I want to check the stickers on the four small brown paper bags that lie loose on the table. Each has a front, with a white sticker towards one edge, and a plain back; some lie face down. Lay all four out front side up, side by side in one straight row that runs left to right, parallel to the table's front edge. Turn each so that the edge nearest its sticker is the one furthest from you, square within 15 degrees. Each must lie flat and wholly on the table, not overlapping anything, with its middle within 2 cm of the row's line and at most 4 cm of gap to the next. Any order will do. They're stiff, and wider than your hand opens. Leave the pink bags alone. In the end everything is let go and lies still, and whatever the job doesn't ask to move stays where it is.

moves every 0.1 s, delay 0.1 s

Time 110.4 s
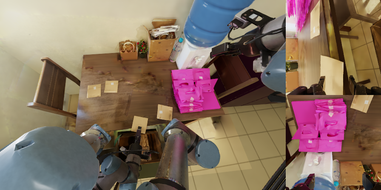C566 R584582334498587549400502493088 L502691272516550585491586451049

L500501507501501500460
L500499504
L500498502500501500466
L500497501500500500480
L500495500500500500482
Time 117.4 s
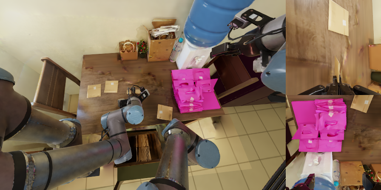C566 R584582334498587549400502493088 L489672335492571570496430571001

L452497565502496497500
L463497547502497498500
L475498531
L486498518
L493499510
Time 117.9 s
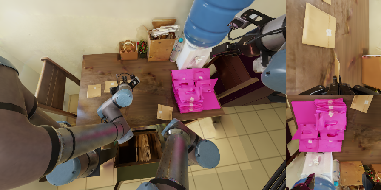C566 R584582334498587549400502493088 L476671353491571570492429570001

L497499505
L499499503
hold
hold
hold
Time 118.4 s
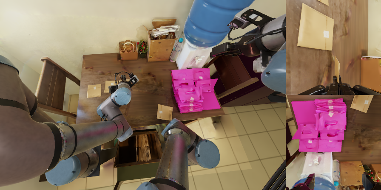C566 R584582334498587549400502493088 L475671355491570570492429570001

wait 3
L500504499
L500507499
L500510499
L500512499
L499514499
L499515499
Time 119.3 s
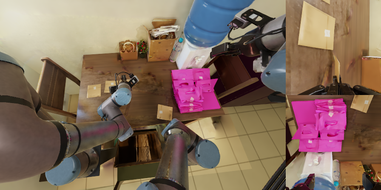C566 R584582334498587549400502493088 L475673355492570570491429570001

L499514497
L500512496
L500512493
L501512490
L501513488
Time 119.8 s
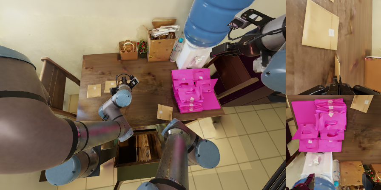C566 R584582334498587549400502493088 L475676354492570571491429570001

L501515486
L500515486
L500517485
L500519485
L500519486
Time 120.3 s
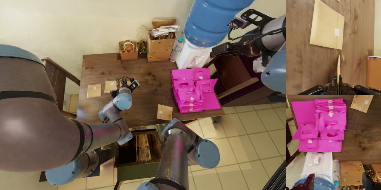C566 R584582334498587549400502493088 L476679351492570571490428569005

L499520487498501501495
L499520488498501501493
L499517490499501501492
L499513492499501501490
L498508496499500501516
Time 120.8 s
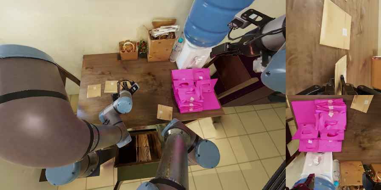C566 R584582334498587549400502493088 L476683349492570571491428569013

L498503500499500501515
L498502501499500501515
L498501501499500501515
L499499496499500501510
L501499491
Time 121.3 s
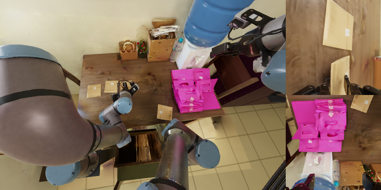C566 R584582334498587549400502493088 L476685348492570571491429570029

L501499486
L501500482
L501500481
L502499480
L502496481
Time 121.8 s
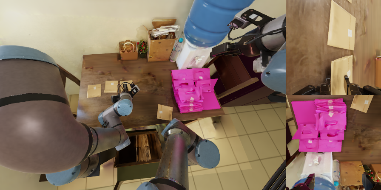C566 R584582334498587549400502493088 L476685344492571570491429570029

L501492482
L501488486
L500485489
L500482492
L499481494
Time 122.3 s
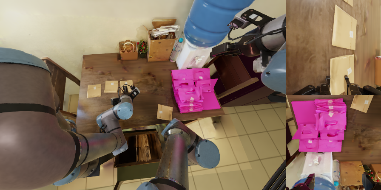C566 R584582334498587549400502493088 L477682340492571570491429570029

L499480495500500500534
L499480496500500500534
L499480497500500500534
L499480498501500500534
L499484499501500500520
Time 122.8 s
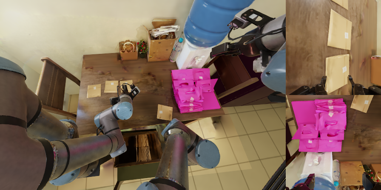C566 R584582334498587549400502493088 L477677338492571570491430570050

L500489500
L500493500
L500496500
L500498500
hold
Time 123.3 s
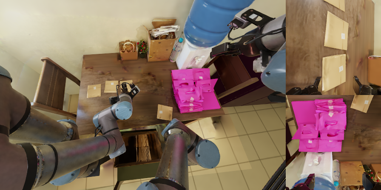C566 R584582334498587549400502493088 L477674338492570570491429570063

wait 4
L499498501
L495494505498498499500
L489486512496495497500
L481476519494491495500
L471463525492487492500
L459449530490484489500
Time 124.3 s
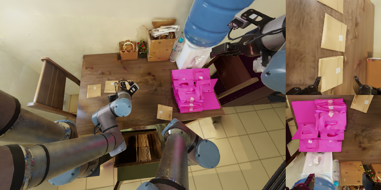C566 R584582334498587549400502493088 L475670341491572568487431571063

L446433531489481487500
L431418528489478485500
L417403521489477483500
L432421513492482486500
L422413503492481485500
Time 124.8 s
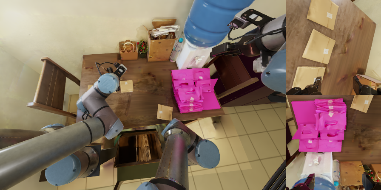C566 R584582334498587549400502493088 L458650349488581558464442573063

L414405490493480484500
L430424489495484487500
L420413476495483486500
L416408461496482485500
L432426465497486488500
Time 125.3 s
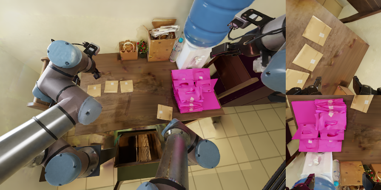C566 R584582334498587549400502493088 L435625348490586550443454568063

L429421452498485487500
L430421441498485486500
L431420432499485486500
L437425428499486487500
L449436432500488489500
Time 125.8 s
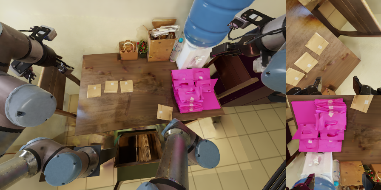C566 R584582334498587549400502493088 L413601334495588546427465559063

L463453446500491492500
L477470463500494494500
L487483478500496497500
L494491489
L497495495
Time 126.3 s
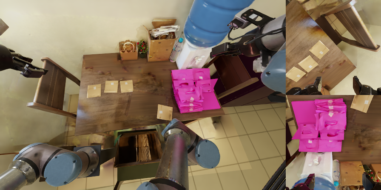C566 R584582334498587549400502493088 L402587319498589546420471552063

L499498498
hold
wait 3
R501507500499502502500
R502527499495506506500
R504556497489512513500
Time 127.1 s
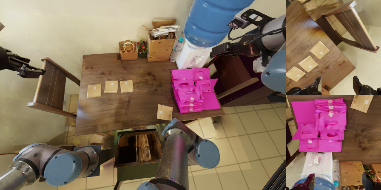C566 R584583334498587549400502493088 L402587318498589546419472551063

R504589493482520519500
R501619485474527525500
R499600486478523521500
R493615476473527523500
R485624464469530524500
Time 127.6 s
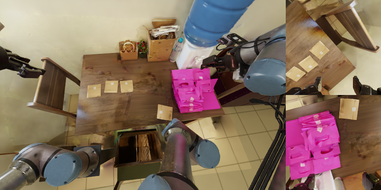C566 R585608331489593534402483514088 L402586318498589546419472551063

R486600469475524519500
R478607458471527520500
R472605450469528519500
R467603444467529518500
R465593444468527516500
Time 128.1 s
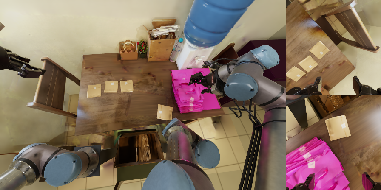C566 R580640321474596511416472546088 L402587318498589546419472551063

R470571453474521512500
R479547467483514508500
R487527480490508504500
R494514489495504502500
R497506495497502501500
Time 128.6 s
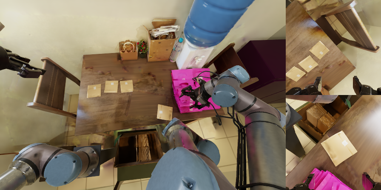C566 R572660308463593495431476568088 L402587318498589546419472551063

R499503497
hold
hold
hold
R500501500
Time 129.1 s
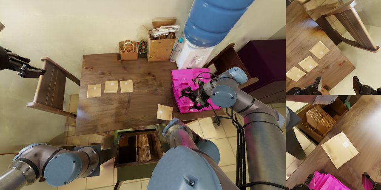C566 R571661307462592494432477570088 L402587318498589546419472551063

R499502499499501499500
R498506498497503497500
R498509497495506495500
R496514496493508492500
R496517494492511490500
R495521493491513487500
R494523492490516485500
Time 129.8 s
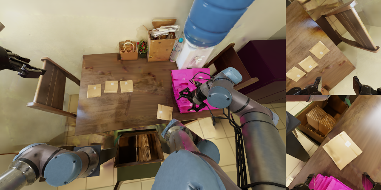C566 R570665306467594490436485575088 L402587318498589546419472551063

R494525491490518483500
R494526491491520481500
R493526491493522479500
R493526491494524478500
R493525491496525477500
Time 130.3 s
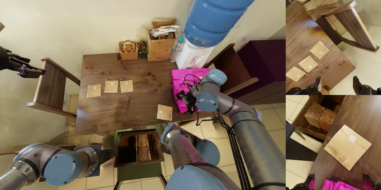C566 R568672303482597485450504587088 L402587318498589546419472551063

R494524491498526477500
R494523491501526478500
R494521492503526478500
R494519492506526479500
R494516493507525480500
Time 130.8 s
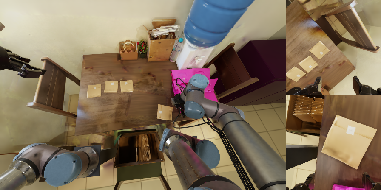C566 R567680300501599485478515596088 L402587318498589546419472551063

R494514494509524482500
R495512494510522484500
R495510495510520486500
R496508496510518488500
R496506497509516490500
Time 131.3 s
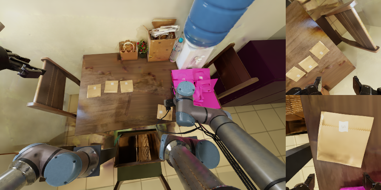C566 R565684298516598491504509600088 L402587318498589546419472551063

R497504498508513492500
R498502499506509494500
R498501499504506496500
R499500500502503498500
hold
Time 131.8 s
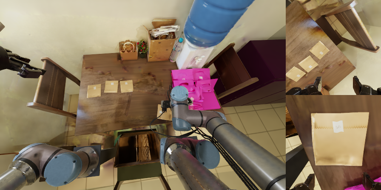C566 R564685297523597495517501599088 L402587318498589546419472551063

hold
hold
hold
R504501501501500500474
R509502500501500500474
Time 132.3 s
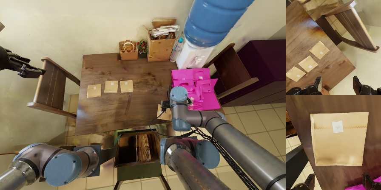C566 R564685297524597495518500598088 L402587318498589546419472551063

R509507500501500500474
R508511499
R505513499500500500482
R503514499
R501512499
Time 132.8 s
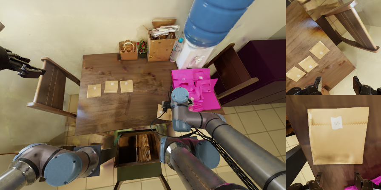C566 R566687297524597496518499598062 L402587318498589546419472551063

R500511500
R499508500
R498506500
R496504500
R494502500
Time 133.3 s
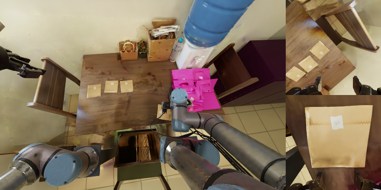C566 R566690297524597496518500598062 L402587318498589546419472551063

R493501501
R491500502
R488500502500503500500
R484500501500506500500
R481500500500509500500
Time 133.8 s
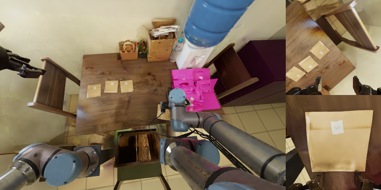C566 R564691298524597496519500598062 L402587318498589546419472551063

R479500500500511500500
R478500501500513500500
R477500501499513500500
R477501502499514501500
R477501502499514501500
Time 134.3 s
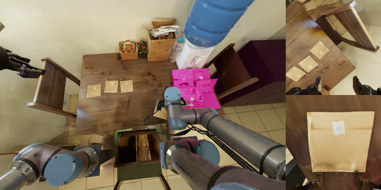C566 R558691298524597493530499595062 L402587318498589546419472551063

R477501503500514501500
R477501503500514500500
R477501504500514500500
R477501504499514500500
R477501505499513500500
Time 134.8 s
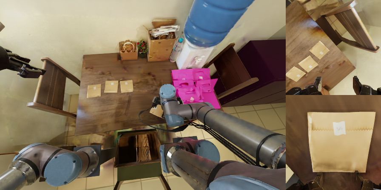C566 R551691299522597490544499590062 L402587318498589546419472551063

R477501505499513501500
R477501506499513501500
R477501507500514501500
R478501507500514501500
R500500500500500500500
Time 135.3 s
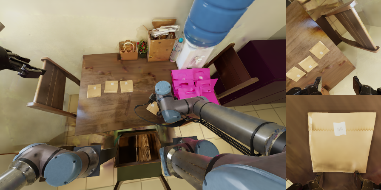C566 R545691301521597487555499584062 L402587318498589546419472551063

R500500500
R504500498
R504500498
R503500499
hold
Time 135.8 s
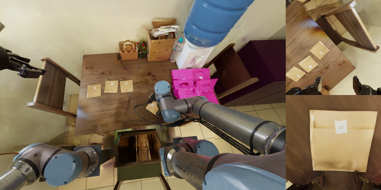C566 R545691301521597487555499584062 L402587318498589546419472551063

R500494501500501500500
R498484501
R498478501
R497480501
R498486501
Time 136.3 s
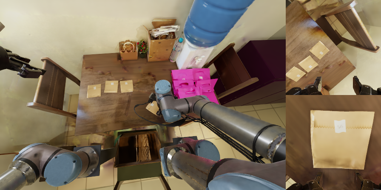C566 R545688301521597487555499584062 L402587318498589546419472551063

R498492500
R499496500
R499498500
hold
hold
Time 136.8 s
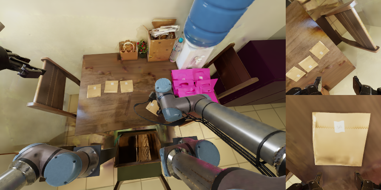C566 R545685302521597487555499583062 L402587318498589546419472551063

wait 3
R502501499504501506500
R504503498508503512500
R506504497511504517500
R508505496514504521500
R506508497511503517500
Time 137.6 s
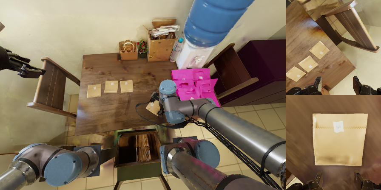C566 R545686301513599492557500582062 L402587318498589546419472551063

R504512498508502512500
R503513499505501506500
R502514499503500503500
R501513499
R500511500
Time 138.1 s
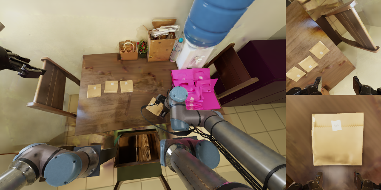C566 R546689301501600500559500581062 L402587318498589546419472551063

R499508500
R498506501
R497504502
R495503502
R494502504
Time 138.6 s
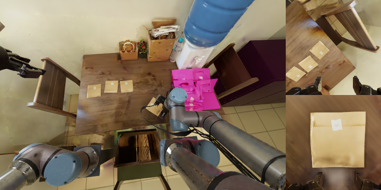C566 R546691301500600500559500581062 L402587318498589546419472551063

R493501505
R491500508500498500500
R488500510500496500500
R486500511500499500500
R483500511500502500500
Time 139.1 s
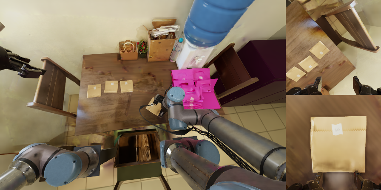C566 R543691303500600500558500582062 L402587318498589546419472551063

R482500511500505500500
R481501511500507500500
R481501511500509500500
R481501511500509500500
R481501511500510500500
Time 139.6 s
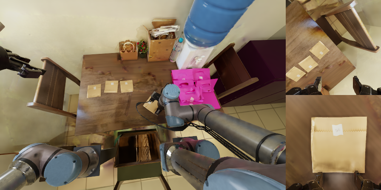C566 R538691306500600500562500579062 L402587318498589546419472551063

R482501511500510500500
R482501511500510500500
R482501512500510500500
R482501512500510500500
R482501512500510500500
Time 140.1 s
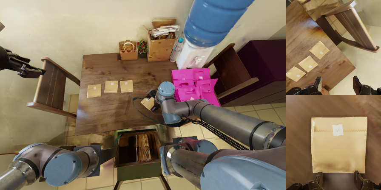C566 R533691310500600500569500572062 L402587318498589546419472551063

R483501513500510500500
R483501513500510500500
R483501514500510500500
R484501514500510500500
R484501514499510500500
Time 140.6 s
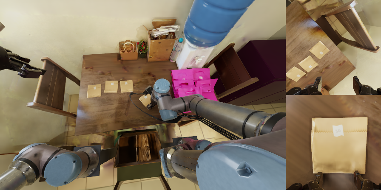C566 R527691314500600501577500564062 L402587318498589546419472551063

R485501514499510500500
R500500500500500500500
hold
R503500497
R503500497
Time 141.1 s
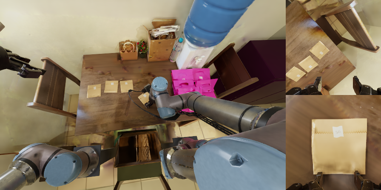C566 R525691316500600501579500561062 L402587318498589546419472551063

R503500498
R502500499
hold
R500495500
R499484502500501500500
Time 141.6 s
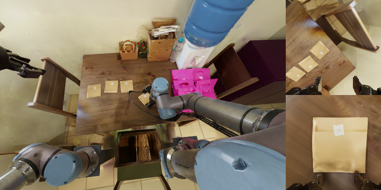C566 R526691315500600501578500562062 L402587318498589546419472551063

R498478502
R498480502
R498486502
R498492501
R498496501
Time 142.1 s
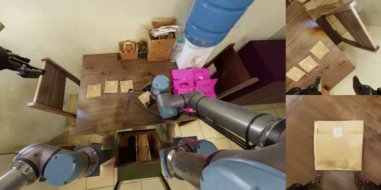C566 R526686315500600501579500562062 L402587318498589546419472551063

R499498500
hold
hold
hold
hold
